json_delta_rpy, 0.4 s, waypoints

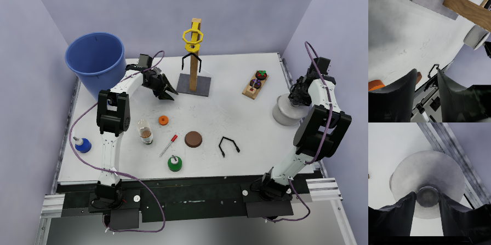R 367 -493 122, 40 -29 -87, -60 -80 0, 38. L 458 55 75, 10 -72 -69, 29 -64 71, 32. Camera -158 35 957, 47 -2 -88, -5 -100 0

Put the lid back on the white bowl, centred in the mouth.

{"right": {"position": {"x": 0.0, "y": 0.0, "z": 2.0}, "rotation": {"roll": -0.2, "pitch": 0.1, "yaw": -0.4}, "grip": 0.66}, "left": {"position": {"x": -0.1, "y": 0.0, "z": -0.1}, "rotation": {"roll": 0.2, "pitch": 0.0, "yaw": -0.4}}}
